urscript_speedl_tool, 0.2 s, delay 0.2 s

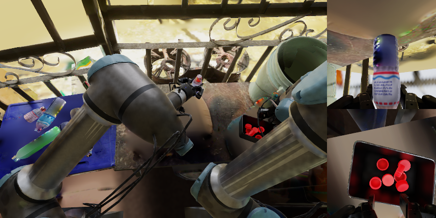R 519 770 352, 0 100 0, -99 0 12, 46. L 209 754 545, 60 37 71, -76 0 65, 46. Camera 867, 5 89 46, 100 -5 0

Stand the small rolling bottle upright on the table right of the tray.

speedl(in_tool([0.117, -0.014, 0.056, 0.00, 0.00, 0.00]), a=5) # right
rq_move(140) # right
speedl(in_tool([0.026, -0.001, 0.009, 0.00, 0.00, 0.00]), a=5) # left
rq_move(240) # left
